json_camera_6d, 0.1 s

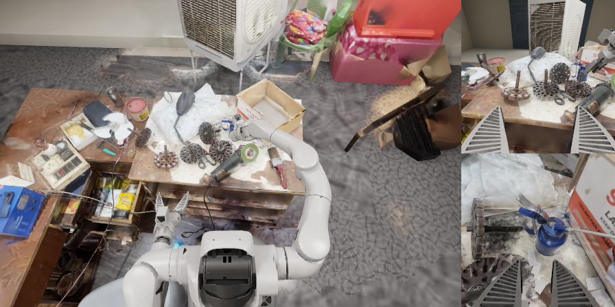R 23 -106 1466, -18 -1 98, 94 -31 17, 50. L -260 189 1186, 0 -61 79, 100 -3 -2, 119. Camera 1311, -1 -50 -87
{"right": {"position": [0.023, -0.106, 1.466], "rotation": [-0.303, -0.951, -0.064, 0.936, -0.309, 0.168], "gripper": 0.050}, "left": {"position": [-0.260, 0.189, 1.186], "rotation": [-0.034, -0.790, -0.612, 0.999, -0.027, -0.021], "gripper": 0.119}}

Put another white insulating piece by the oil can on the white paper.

{"right": {"position": [0.023, -0.094, 1.488], "rotation": [-0.301, -0.953, -0.045, 0.938, -0.304, 0.163], "gripper": 0.051}, "left": {"position": [-0.260, 0.189, 1.186], "rotation": [-0.034, -0.790, -0.612, 0.999, -0.027, -0.021], "gripper": 0.119}}
